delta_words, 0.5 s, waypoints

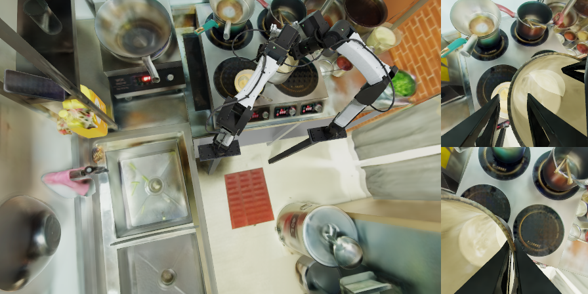R 395 781 630, -21 89 40, 86 -2 50, 7. L 273 760 593, 10 77 63, 99 0 -16, 45. Camera 1382, 10 97 23, 100 -10 0

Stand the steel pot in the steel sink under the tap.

R near 1 cw 1 close 7 L down 20 away 11 tipnear 1 cw 1 close 1
